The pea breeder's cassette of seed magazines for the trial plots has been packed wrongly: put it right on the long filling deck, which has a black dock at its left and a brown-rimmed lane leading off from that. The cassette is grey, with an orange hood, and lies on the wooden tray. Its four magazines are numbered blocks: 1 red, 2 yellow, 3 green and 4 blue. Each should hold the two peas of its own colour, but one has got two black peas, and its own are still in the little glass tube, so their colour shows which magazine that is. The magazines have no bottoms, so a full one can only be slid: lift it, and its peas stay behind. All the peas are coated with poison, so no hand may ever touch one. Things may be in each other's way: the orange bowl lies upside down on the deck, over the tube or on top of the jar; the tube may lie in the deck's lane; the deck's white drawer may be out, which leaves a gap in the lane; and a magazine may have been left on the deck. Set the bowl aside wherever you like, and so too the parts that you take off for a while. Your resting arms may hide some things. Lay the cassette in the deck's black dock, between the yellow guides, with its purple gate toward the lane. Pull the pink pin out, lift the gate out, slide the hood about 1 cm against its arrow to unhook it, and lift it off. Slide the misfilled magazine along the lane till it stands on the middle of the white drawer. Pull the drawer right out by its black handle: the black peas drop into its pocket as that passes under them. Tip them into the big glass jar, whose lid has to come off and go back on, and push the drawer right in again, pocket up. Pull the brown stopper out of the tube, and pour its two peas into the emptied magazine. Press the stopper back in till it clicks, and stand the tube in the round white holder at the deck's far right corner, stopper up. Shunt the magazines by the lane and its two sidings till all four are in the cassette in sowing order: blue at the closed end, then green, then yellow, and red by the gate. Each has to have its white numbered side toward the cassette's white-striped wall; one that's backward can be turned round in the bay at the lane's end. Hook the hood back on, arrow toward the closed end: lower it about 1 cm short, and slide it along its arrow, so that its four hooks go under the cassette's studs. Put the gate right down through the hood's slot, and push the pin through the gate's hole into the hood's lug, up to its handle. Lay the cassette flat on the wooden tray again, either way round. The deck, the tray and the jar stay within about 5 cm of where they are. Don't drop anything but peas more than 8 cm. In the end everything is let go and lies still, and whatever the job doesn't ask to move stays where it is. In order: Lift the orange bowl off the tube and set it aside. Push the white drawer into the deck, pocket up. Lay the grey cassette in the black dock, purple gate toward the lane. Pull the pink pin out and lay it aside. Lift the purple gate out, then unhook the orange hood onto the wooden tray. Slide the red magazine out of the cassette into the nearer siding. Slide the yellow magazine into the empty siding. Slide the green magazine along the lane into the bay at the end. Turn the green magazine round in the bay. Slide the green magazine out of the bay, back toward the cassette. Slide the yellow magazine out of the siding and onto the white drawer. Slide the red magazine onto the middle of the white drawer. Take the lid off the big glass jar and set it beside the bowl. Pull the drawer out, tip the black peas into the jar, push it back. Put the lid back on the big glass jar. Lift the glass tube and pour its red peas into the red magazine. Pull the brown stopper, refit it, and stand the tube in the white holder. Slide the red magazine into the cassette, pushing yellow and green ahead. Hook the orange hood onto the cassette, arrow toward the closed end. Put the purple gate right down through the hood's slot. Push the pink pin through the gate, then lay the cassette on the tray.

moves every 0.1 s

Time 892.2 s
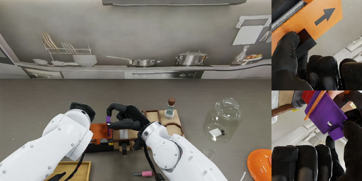C543 R477639363402516487513500401022e560613265 L454650361501600501487499599012e407608263

R500507500
R500508500
R500507500
R500507500
